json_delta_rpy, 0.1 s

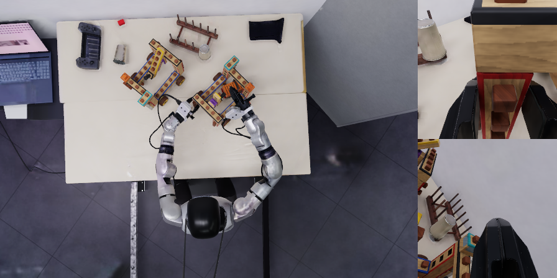R 478 -134 330, 89 46 -2, 31 -58 75, 0. L 480 6 138, 63 -74 -24, -76 -65 1, 31. Camera 240 -24 1505, 5 -1 -100, -9 -100 0

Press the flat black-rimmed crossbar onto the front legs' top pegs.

{"right": {"position": {"x": 2.0, "y": 0.7, "z": -13.6}, "rotation": {"roll": 5.0, "pitch": 5.2, "yaw": -0.3}}, "left": {"grip": 0.00}}
